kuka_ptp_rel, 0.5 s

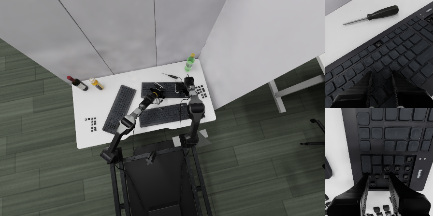R joints -8 124 -87 -4 60 -85, 405 -368 40, -4 0 -100, 98 -18 -4, 31. L joints -48 149 -124 3 25 -1, 456 -167 25, 46 -48 -75, -72 -70 0, 32. Camera 49 -102 1230, 20 -4 -98, -19 -98 0

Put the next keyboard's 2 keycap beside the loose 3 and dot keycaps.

R: PTP_REL {A1 0.00, A2 0.17, A3 0.24, A4 0.02, A5 -0.39, A6 0.05}
R: GRIP(31.3)
L: PTP_REL {A1 0.00, A2 0.08, A3 0.02, A4 0.01, A5 -0.10, A6 -0.01}
L: GRIP(31.2)
